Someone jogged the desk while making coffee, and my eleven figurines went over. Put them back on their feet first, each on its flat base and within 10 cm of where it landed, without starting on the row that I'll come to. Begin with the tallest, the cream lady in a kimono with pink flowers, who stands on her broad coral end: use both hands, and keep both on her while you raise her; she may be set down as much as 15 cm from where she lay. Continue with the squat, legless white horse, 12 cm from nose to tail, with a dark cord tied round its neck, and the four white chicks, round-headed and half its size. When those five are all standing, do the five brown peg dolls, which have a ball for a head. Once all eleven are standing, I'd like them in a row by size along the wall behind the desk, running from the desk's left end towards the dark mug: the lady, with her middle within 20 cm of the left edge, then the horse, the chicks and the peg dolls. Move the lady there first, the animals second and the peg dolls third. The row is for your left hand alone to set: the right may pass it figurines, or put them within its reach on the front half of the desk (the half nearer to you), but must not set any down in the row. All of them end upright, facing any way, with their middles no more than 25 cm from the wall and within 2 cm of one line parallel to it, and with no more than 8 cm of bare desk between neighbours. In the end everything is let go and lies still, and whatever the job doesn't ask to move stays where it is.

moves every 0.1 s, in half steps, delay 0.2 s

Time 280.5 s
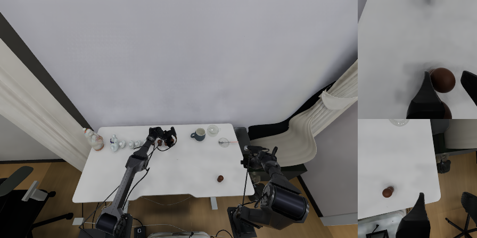C551 R611710331513596525599490487060 L490752395547587515532499405052

L470430492506500500500
L480458496
L490482496
hold
L498504496
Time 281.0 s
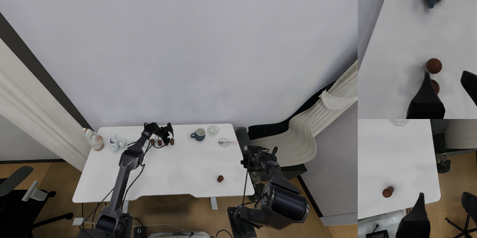C551 R611710331513596525599490487060 L486741394547587517532501405052

L499504499
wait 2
L508484491496500502510
L516468482495498503510
L533464465492494506505
L552464447491492510500
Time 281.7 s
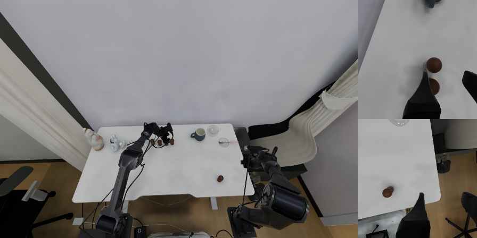C551 R611710331513596525599490487060 L486739394546587517533501406061

L553478446489494512500
L557488444492492512500
L557494444497490513500
L552496450498490511500
L556496448501492511500
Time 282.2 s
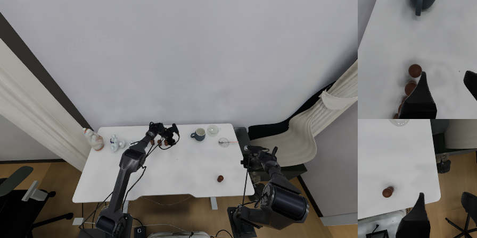C551 R611710331513596525599490487060 L496734384540591514537498407061

L560498447501492511500
L554498451502492510500
L556500448503492508500
L558500447506492505500
L554500451506494505500
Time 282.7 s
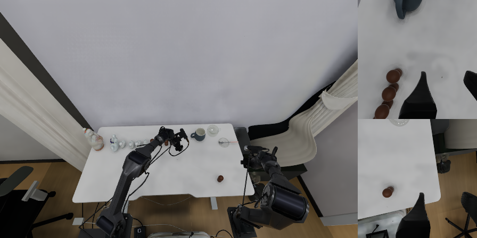C551 R611710331513596525599490487060 L508733372532593516542501409061

L558500450506496502500
L562502448507496501500
L555502453507496501500
L558502450508496499500
L560502447510498498500
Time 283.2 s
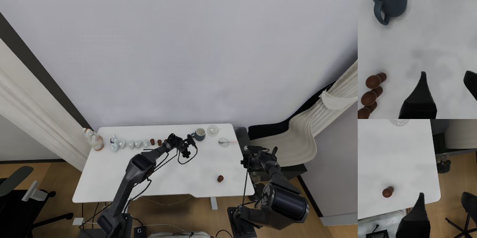C551 R611710331513596525599490487060 L518734362530593520545505411061

L557500451510498498500
L561500450510498495500
L563500447508498494500
L558500453508498494500
L561500450508500491500
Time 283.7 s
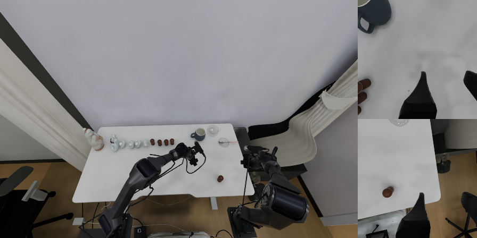C551 R611710331513596525599490487060 L530735351531592525546508412061

L563500447509500490500
L559500451508502488500
L563502447506502487500
L566502446506502487500
L561504450505502488500
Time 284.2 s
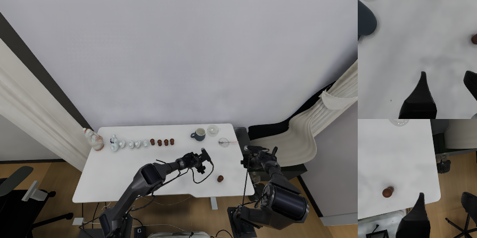C551 R611710331513596525599490487060 L541735341537588529547509412061

L563512447503502487500
L563520444502502486500
L559522448502502486500
L558524450500504484500
L555524456499504486500
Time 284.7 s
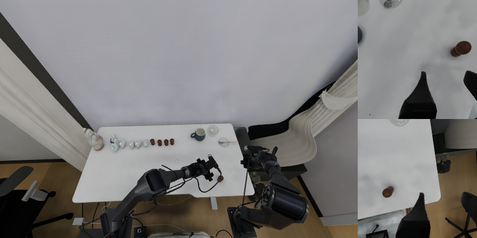C551 R611710331513596525599490487060 L555736330547583531547506412061

L551522460499504486500
L546518466499504489500
L535510478499502492500
L530510484501502493500
L526514488501502493500
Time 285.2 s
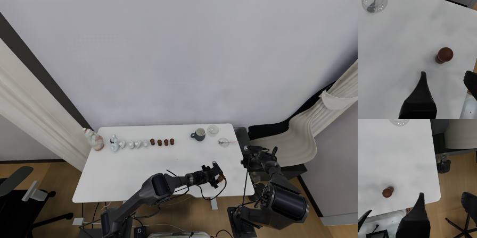C551 R611710331513596525599490487060 L561740323552580529547502412061

L526516488501502493500
L525518487
L523514489
L523514489501504496500
L523512489501504496500
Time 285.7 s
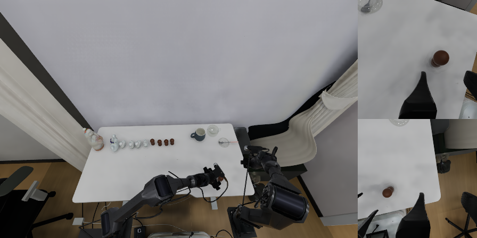C551 R611710331513596525599490487060 L564743322554579530547501412061

L521510492
L515508492
L514504493
L511502494
L511502494
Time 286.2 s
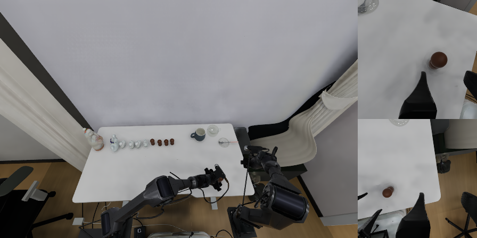C551 R611710331513596525599490487060 L566744321555578529546500411061

L511502494
L508502494
L505502497
hold
hold
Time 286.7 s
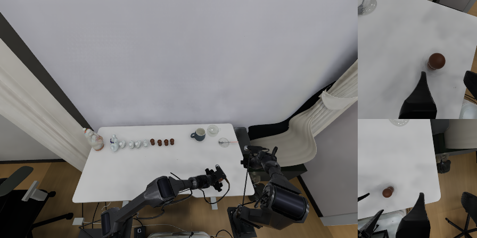C551 R611710331513596525599490487060 L567744320556577529546500411061

hold
hold
L510512506
L519524512
L528538517501500499500
L528548520
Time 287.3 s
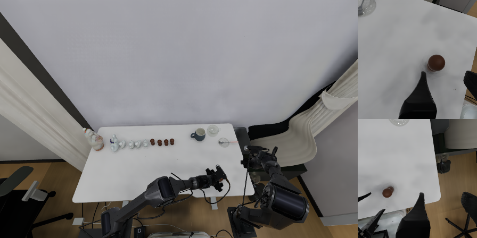C551 R611710331513596525599490487061 L571746321558576529545500411061

L524548518500498503500
L518542519500498506500
L511534515500496506500
L508528512
L504522511
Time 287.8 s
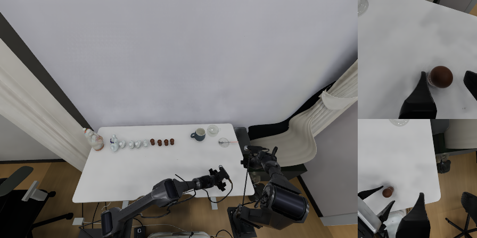C551 R611710331513596525599490487061 L576754324558575530545501411061

L502516507
L496512504497500503460
L495508503497500503460
L493506502497500503460
L493504505499498504467
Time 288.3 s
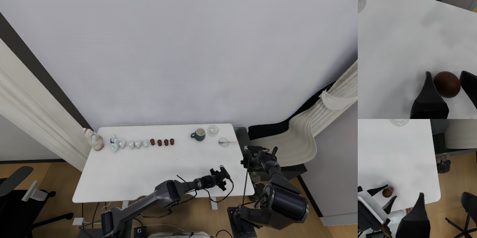C551 R611710331513596525599490487061 L578756325558576530545501411034

L492504506499498504467
L490504505499498504467
L486482507
L482460508497496503490
L475458516496494504490
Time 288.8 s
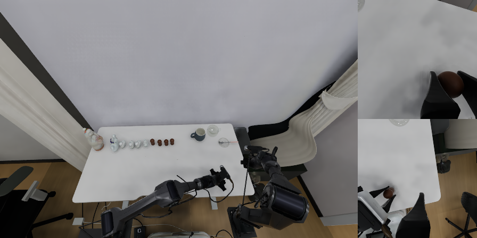C551 R611710331513596525599490487061 L578756325558576530545501411034

L476458524497490503490
L479466527499490501490
L479478524499492501490
L481482518499494501490
L483484517499494501490
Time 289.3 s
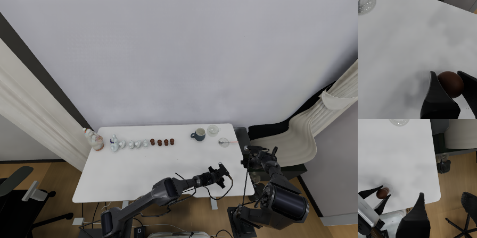C551 R611710331513596525599490487061 L573751328554578531550500413034

L485482516499494501490
L487480515500494500490
L487480515500494500490
L491484513
L495486509
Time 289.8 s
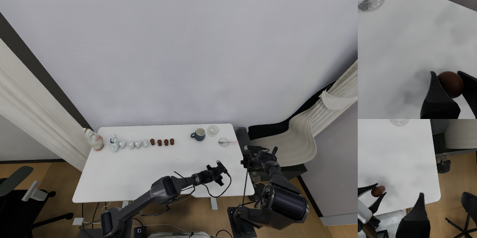C551 R611710331513596525599490487061 L571750330552579532552500415034

L498488506
L499488504
L499488504
L499488504
L499488504
L499492501
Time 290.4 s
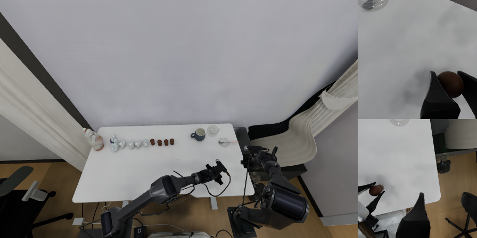C551 R611710331513596525599490487061 L570749331552579532553500415034

hold
hold
hold
L479498521497492503490
L459494544496482504490
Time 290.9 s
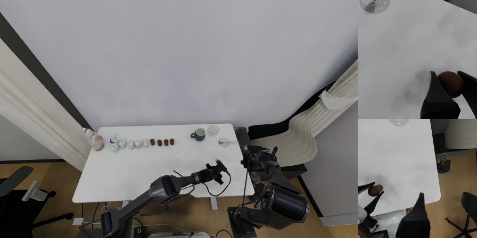C551 R611710331513596525599490487061 L570748331552579533554500416034

L451492553496480504490
L443492562496476504490
L440496562498476506490
L447498554496476504490
L444500554496476504490
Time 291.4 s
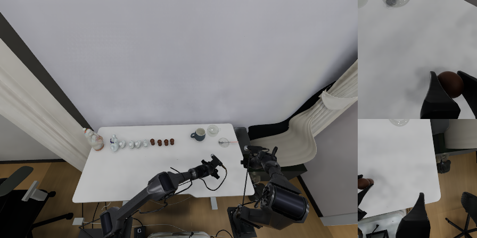C551 R611710331513596525599490487061 L560746343544582538566500425034

L441502557497474503490
L447502554499478504490
L445502556499476504490
L441502560499474504490
L447500554499476501490
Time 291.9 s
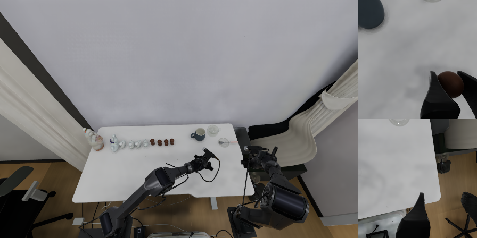C551 R611710331513596525599490487061 L549747353535583543577501436034

L445498559500476500490
L444498563501474499490
L448498556503476500490
L445500559503474500490
L444502560503474500490
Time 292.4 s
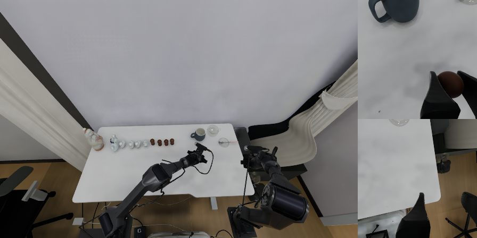C551 R611710331513596525599490487061 L538747364526583549587502451034

L450502557503476500490
L448506558503476500490
L441512560503474500490
L445514556503476500490
L443516556504476498490
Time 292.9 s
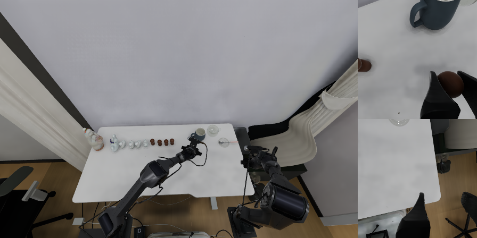C551 R611710331513596525599490487061 L527746376518582555594502466034

L440518559506474500490
L449516551506478500490
L449518551506478500490
L447520554507478498490
L448526553507478498490
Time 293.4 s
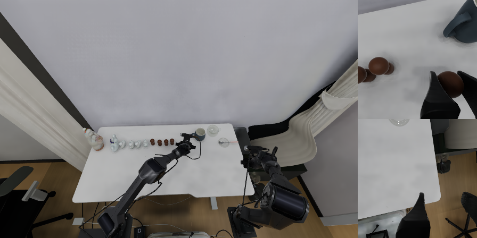C551 R611710331513596525599490487061 L515748388508579561599502484034

L449530548505480497490
L460534536504488498490
L472538526503492500490
L485534516
L494528510
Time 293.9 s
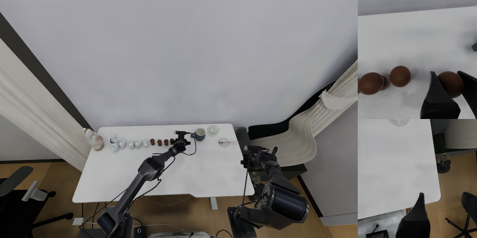C551 R611710331513596525599490487061 L506753396502577564600501495034

L502518504
L504510504
L507504504501502499520
L507504504501502499520
L506504502501504499517
